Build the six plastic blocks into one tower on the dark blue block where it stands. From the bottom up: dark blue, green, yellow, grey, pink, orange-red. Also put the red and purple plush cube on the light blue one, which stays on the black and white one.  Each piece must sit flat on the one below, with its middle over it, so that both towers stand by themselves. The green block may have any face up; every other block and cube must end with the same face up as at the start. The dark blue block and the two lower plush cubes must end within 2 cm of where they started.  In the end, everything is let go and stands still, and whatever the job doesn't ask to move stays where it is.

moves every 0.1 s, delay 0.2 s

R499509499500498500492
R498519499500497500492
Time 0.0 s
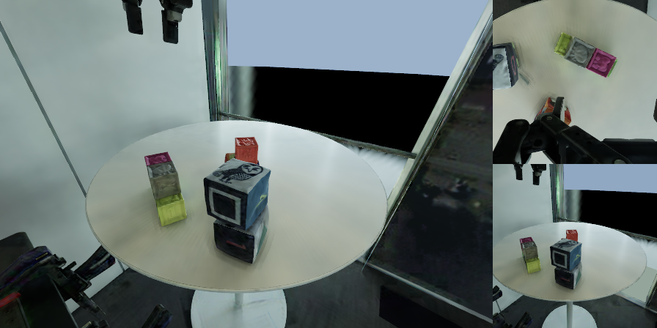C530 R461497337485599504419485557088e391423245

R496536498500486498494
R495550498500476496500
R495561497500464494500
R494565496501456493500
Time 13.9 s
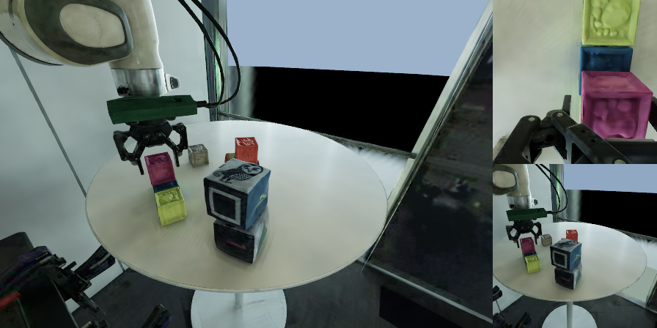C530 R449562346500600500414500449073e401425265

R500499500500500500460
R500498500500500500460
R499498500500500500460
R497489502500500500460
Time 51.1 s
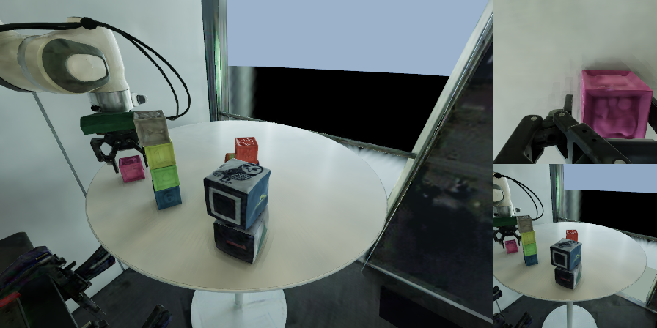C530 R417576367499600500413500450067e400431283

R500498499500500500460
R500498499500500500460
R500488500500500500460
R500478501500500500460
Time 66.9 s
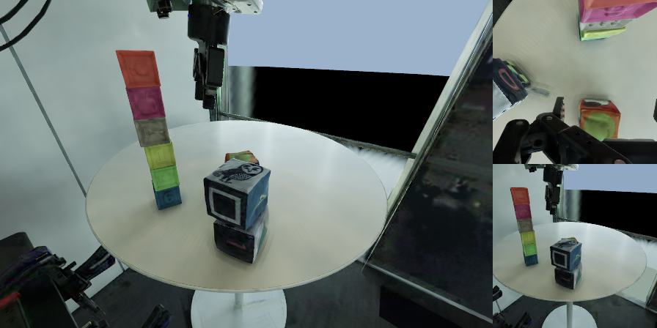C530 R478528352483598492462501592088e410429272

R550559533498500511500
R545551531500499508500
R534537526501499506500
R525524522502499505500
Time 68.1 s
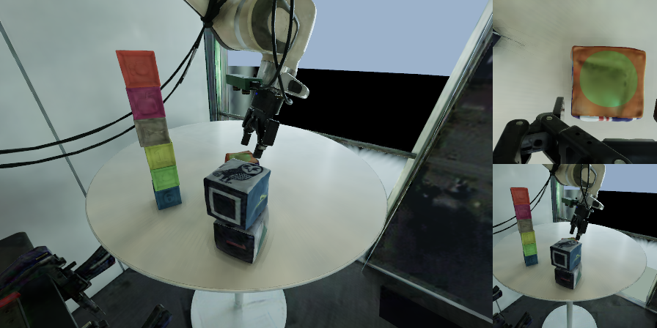C530 R502558365470594486464503593088e434457300

hold
hold
R498501501
hold
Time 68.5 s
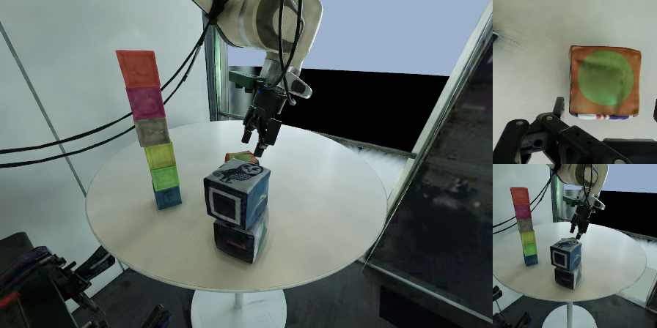C530 R502558365468594488464500593088e436458300

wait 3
R499505499
R498511498
R495516497500501500500
R493521496
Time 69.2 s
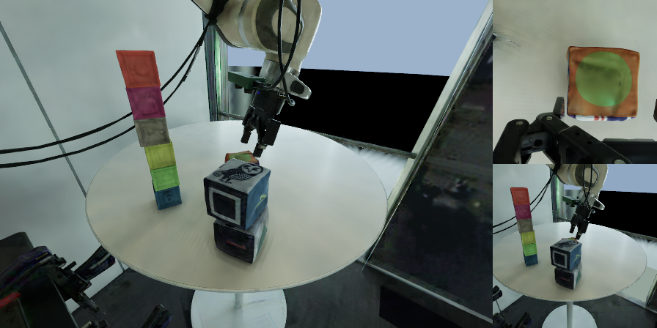C530 R502558366468594488464500593088e436458300

R493523497500502499500
R492524497
R492522497
R491521496
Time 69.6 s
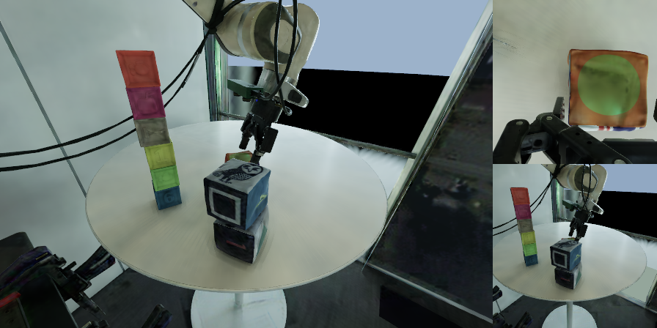C530 R500563364466593487465500593088e436459300

R493514497
R495509498
R497504499
R498501500
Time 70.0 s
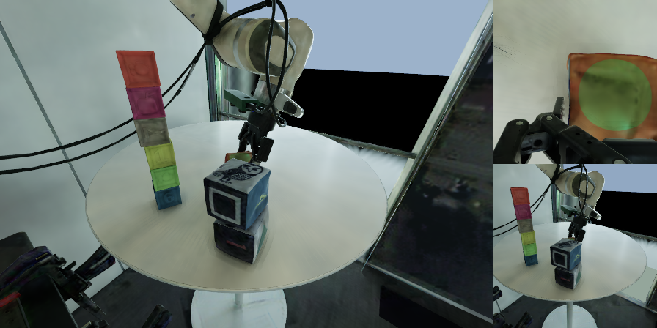C530 R498568363466593486465501594088e435459301

hold
hold
R497500499
R497498499
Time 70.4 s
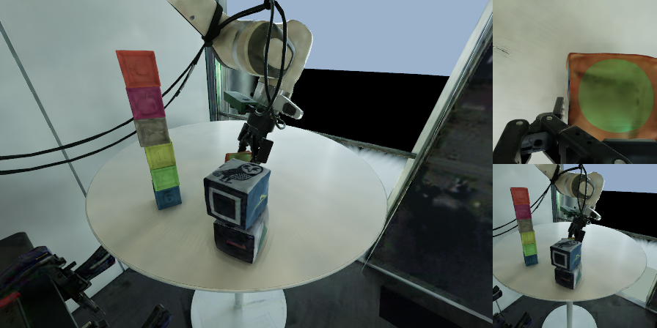C530 R498569364467593487465501594088e435459301

R497497498
R498496499
R499497499
hold
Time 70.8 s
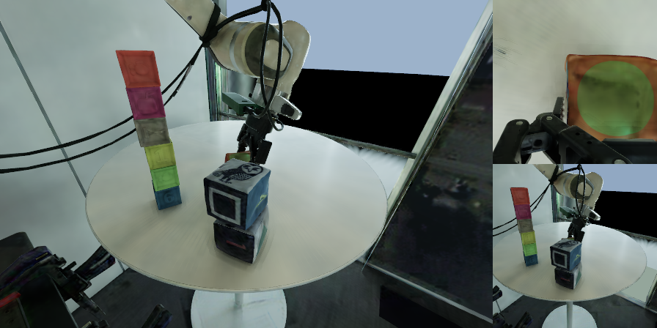C530 R498570364468594488465500594088e435458301

hold
R501502500
R501502501
R501502501
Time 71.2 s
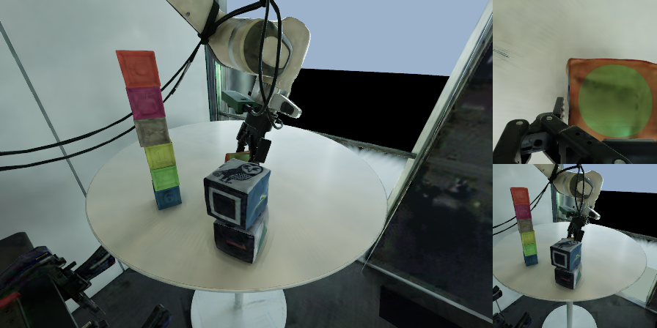C530 R497569363468594488465500594088e434457300

R501501501
R502501501500500500467
R502500501500500500467
R502499501500500500470
R501498501500500500480
R501499500500500500489
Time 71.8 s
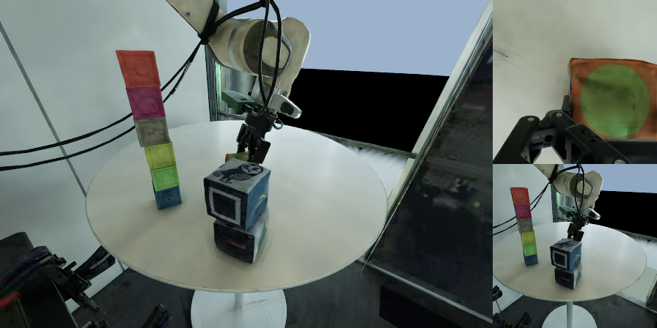C530 R497568363468594488465500594071e434457300

R500500499
R500492498
R500483497
R502465491499499500500
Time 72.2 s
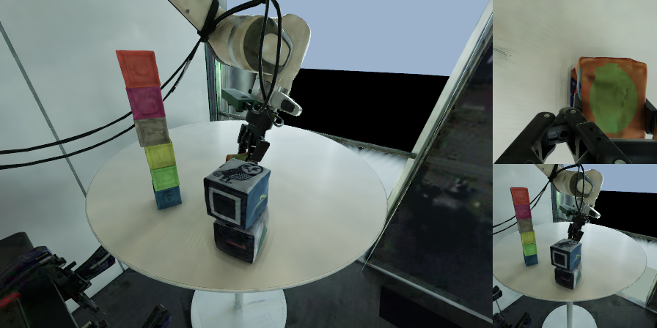C530 R498567364468594489465500594055e434456300

R504448485499497500500
R506429472498487500500
R509416462498477500500
R510411455498465499500
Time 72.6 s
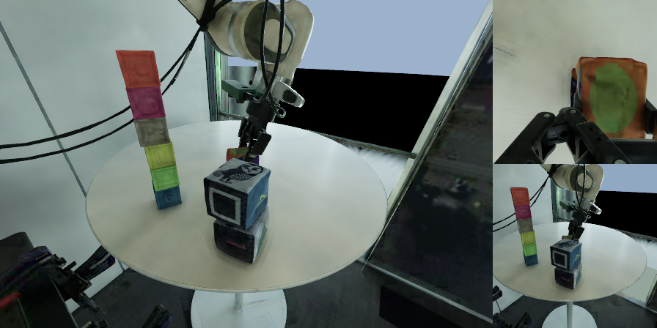C530 R498560363469594489464499593055e432453298

R511412451499458499500
R508419445499457499500
R505426439498457500500
R498444428498469500500
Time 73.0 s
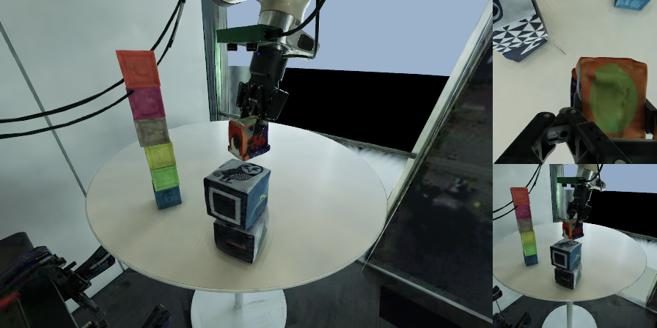C530 R502535352476595480437500577055e428444290

R491459419498480501500
R484482416498489502500
R481498416498494502500
R482513434499496501500
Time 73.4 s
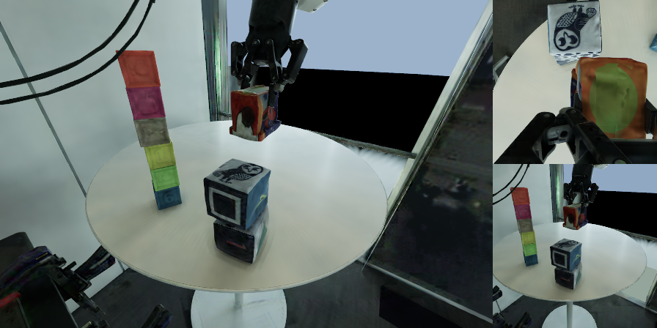C530 R503518335484595474417502556055e421435280

R486521451500496500500
R490521470500496499500
R495518481500497499500
R499510489499497498500
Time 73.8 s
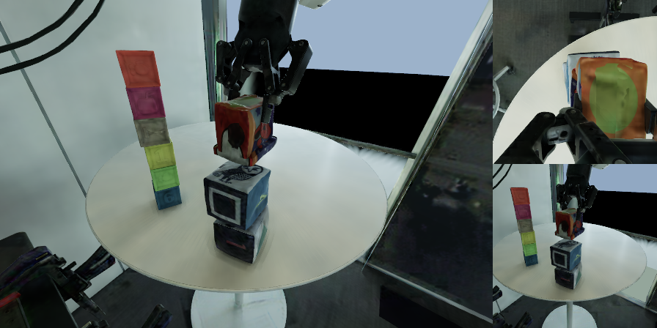C530 R499521317482595473416500555055e415429269

R502503492499497498500
R504497493499497498500
R504495494499497498500
R504494494499497498500
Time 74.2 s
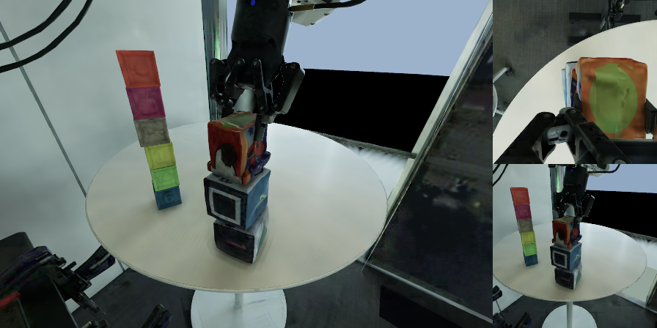C530 R497526315482595473416500554055e413428268

R504495494499497498500
R503496495
R501497497
R501499498
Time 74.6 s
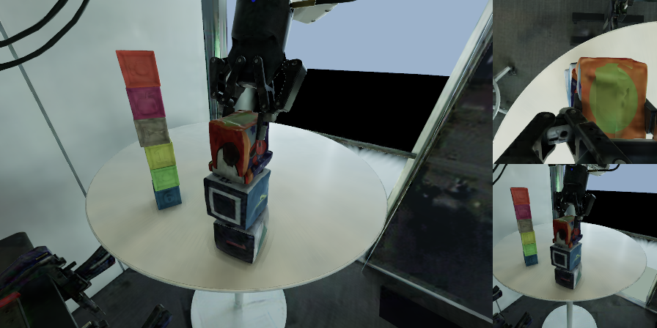C530 R498525314484595472415501553055e413428267

hold
hold
hold
hold
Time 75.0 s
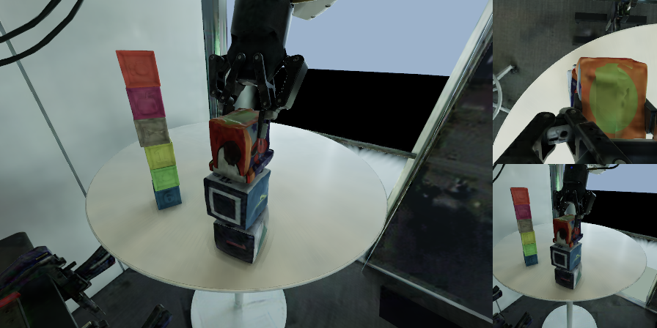C530 R498525313485595472415502552055e413428267

hold
R500507500500501502500
R499514499499501503500
R498515500499501504500
R499515501499501503500
R501512503499501503532
R501508504500501502532
R502507504500501502529
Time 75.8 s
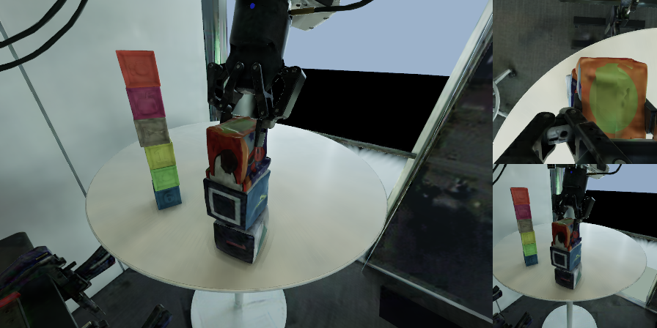C530 R497527312483594471415501552057e413428267

R502507504500501502521
R502506504500501502512
R502505505
R502497505
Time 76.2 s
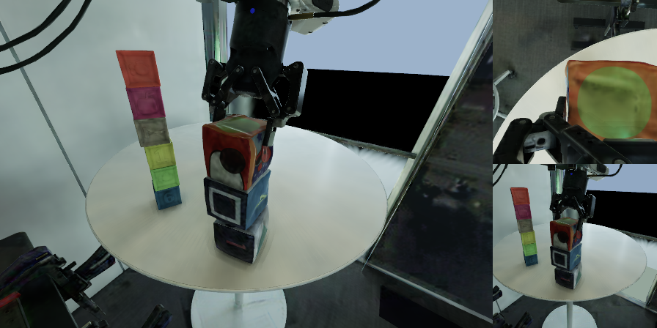C530 R497528311483594470414501552086e414428268

R502489506
R502481505
R500476504
R498473502
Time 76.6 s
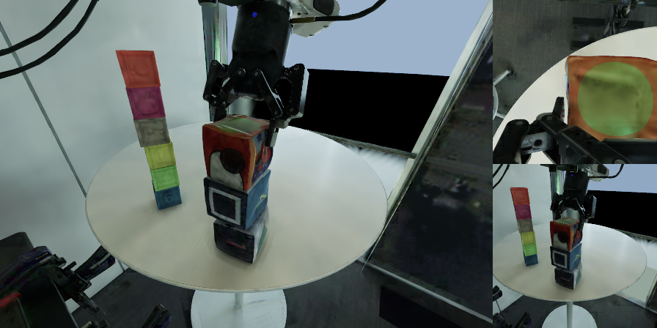C530 R498528312483594470415500552088e414429268

R496472501
R496469500
R495466500
R494455501
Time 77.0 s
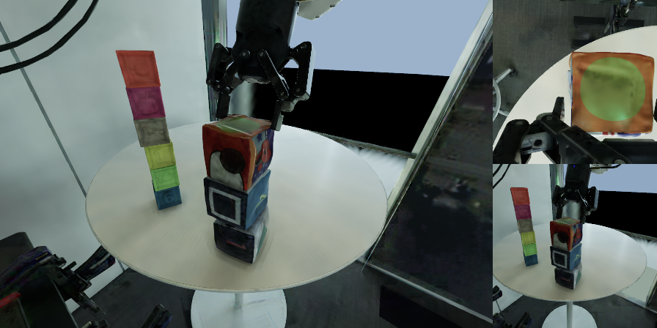C530 R499523314483594471415501552088e414429268

R493445502
R491446503
R490452503
R491468501
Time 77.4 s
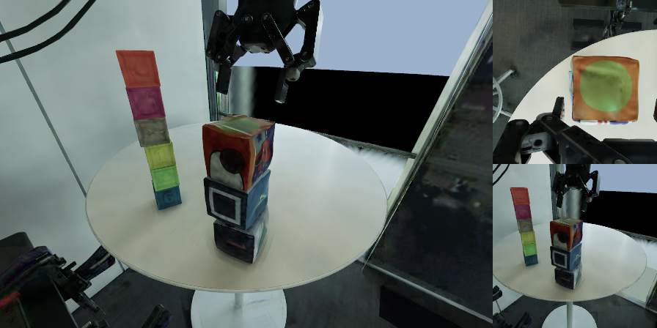C530 R499512314482594470415501552088e414428268

R492482500
R493491499
R492494498
R493495498
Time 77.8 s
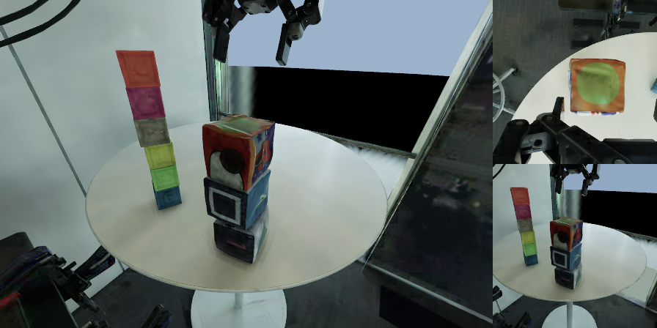C530 R499503315483594471415501552088e413428267

R494495499
R496496500
R498497500
R499498500
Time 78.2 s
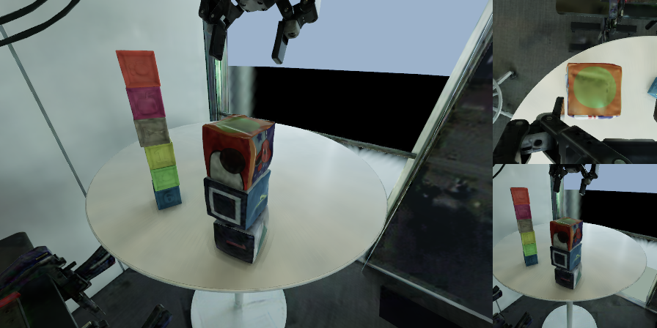C530 R497503315481594470415499553088e413428267

hold
hold
hold
hold
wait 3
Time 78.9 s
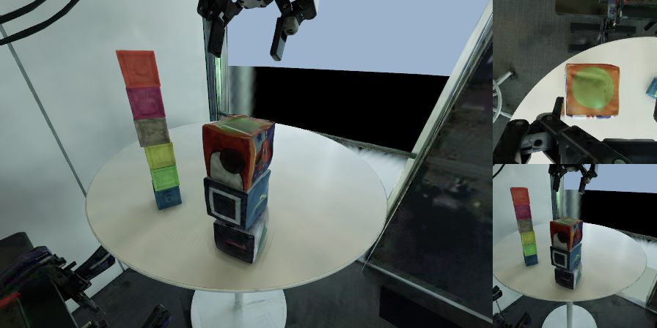C530 R497502315481594470415499552088e413428267

hold
hold
hold
hold
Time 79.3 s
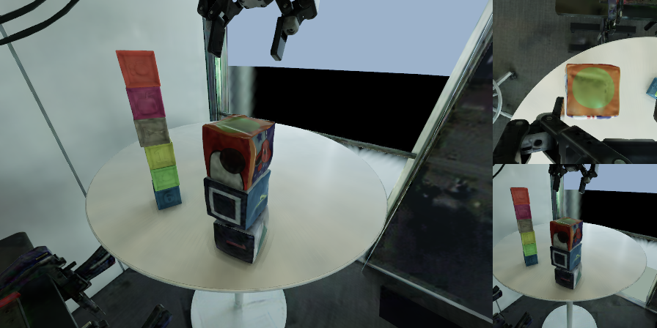C530 R497502315481594470415499553088e413428267

hold
hold
hold
hold
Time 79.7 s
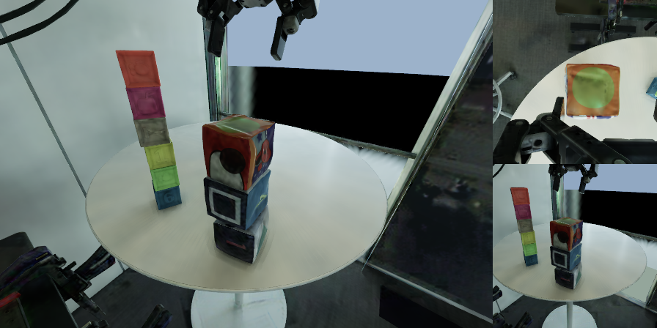C530 R497502315481594470415499553088e413428267

done
